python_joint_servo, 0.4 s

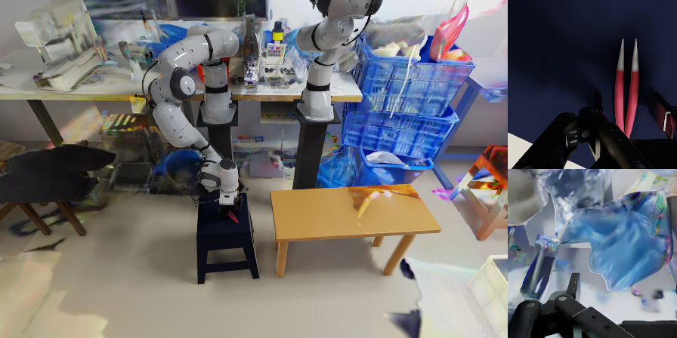R joints -5 -64 -5 -162 -2 126 -11, 343 -303 384, 47 0 -88, -1 100 0, 88. L joints 146 92 23 -97 -111 155 41, -398 198 -382, 1 0 -100, 58 -82 0, 50. Camera -1305 118 750, 74 -3 -67, -4 -100 0
right.servo_j([-0.086, -1.116, -0.094, -2.820, -0.026, 2.196, -0.186])
right.gripper.move(0.088)
left.servo_j([2.551, 1.610, 0.399, -1.690, -1.945, 2.705, 0.723])
left.gripper.move(0.050)

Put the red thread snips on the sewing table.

left.servo_j([2.548, 1.614, 0.400, -1.685, -1.947, 2.710, 0.717])
left.gripper.move(0.006)
